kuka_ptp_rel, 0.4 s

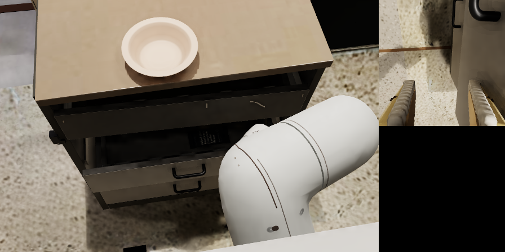R joints 17 44 4 111 -20 18 -49, 543 -165 -385, 14 0 -99, 99 1 14, 83. Camera 152 39 690, 48 -8 -88, -16 -99 0

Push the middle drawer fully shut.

PTP_REL {A1 -1.06, A2 1.72, A3 0.26, A4 -4.40, A5 0.89, A6 1.48, A7 -2.03}
GRIP(83.6)
